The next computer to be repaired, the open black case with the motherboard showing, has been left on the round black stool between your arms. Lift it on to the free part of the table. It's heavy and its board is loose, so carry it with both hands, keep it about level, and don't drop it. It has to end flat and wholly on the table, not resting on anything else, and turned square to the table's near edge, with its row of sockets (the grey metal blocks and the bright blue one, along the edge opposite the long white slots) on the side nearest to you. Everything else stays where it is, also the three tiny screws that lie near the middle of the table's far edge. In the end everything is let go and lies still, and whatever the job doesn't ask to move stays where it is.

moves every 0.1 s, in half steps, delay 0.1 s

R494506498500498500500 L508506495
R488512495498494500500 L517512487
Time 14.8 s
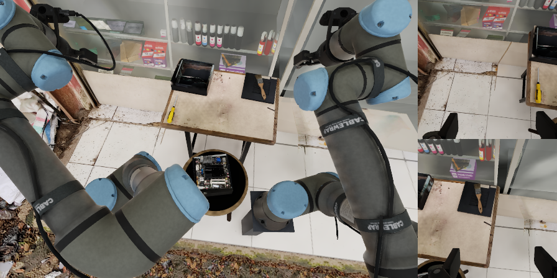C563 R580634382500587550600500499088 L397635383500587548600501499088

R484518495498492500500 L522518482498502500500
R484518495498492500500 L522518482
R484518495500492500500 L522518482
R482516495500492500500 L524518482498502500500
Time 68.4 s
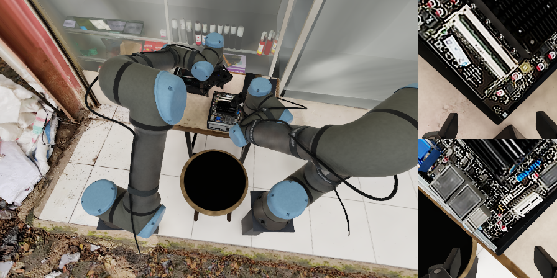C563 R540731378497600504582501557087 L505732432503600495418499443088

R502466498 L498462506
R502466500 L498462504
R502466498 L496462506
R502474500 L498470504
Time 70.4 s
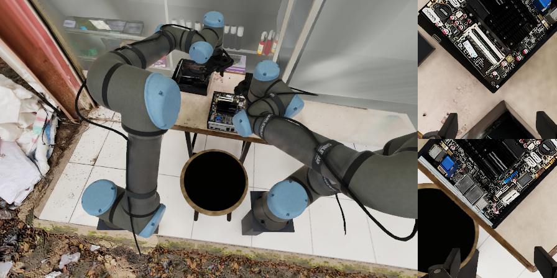C563 R541711377497600504582501557087 L504711434503600495418500443088

hold
hold
hold
hold
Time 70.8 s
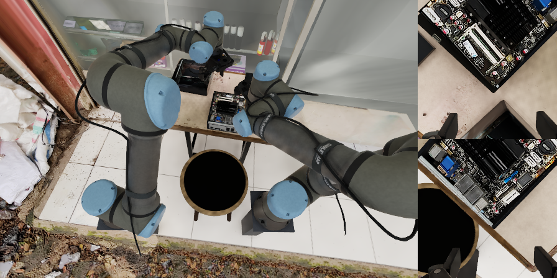C563 R541711377497600504582501557087 L504711434503600495418500443088

hold
hold
hold
hold
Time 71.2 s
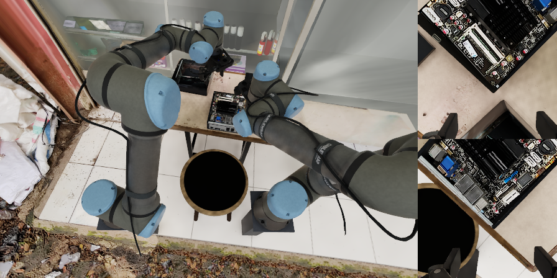C563 R541711377497600504582501557087 L504711434503600495418500443088

hold
hold
hold
hold
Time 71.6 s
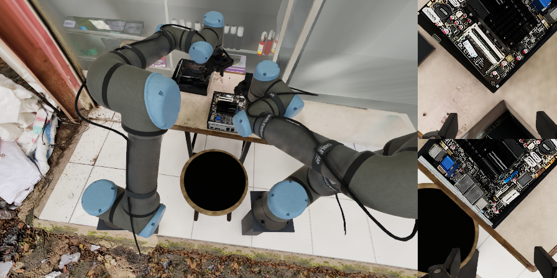C563 R541711377497600504582501557087 L504711434503600495418500443088

done
